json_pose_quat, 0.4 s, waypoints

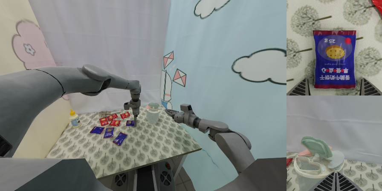R 303 -184 177, 84 46 -29, 48 -88 0, 0. L 331 80 24, 0 1 -100, 100 4 0, 81. Base. Camera -238 28 588, 89 -2 -45, -1 -100 2
{"right": {"position": [0.303, -0.184, 0.177], "rotation": [0.147, -0.779, -0.201, -0.576], "gripper": 0.000}, "left": {"position": [0.331, 0.080, 0.024], "rotation": [0.003, -0.694, -0.720, -0.003], "gripper": 0.081}, "base": [0.000, 0.000, 0.000]}

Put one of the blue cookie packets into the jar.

{"right": {"rotation": [0.147, -0.779, -0.201, -0.575]}, "left": {"position": [0.334, 0.077, 0.019], "rotation": [-0.001, -0.695, -0.719, -0.001], "gripper": 0.075}}
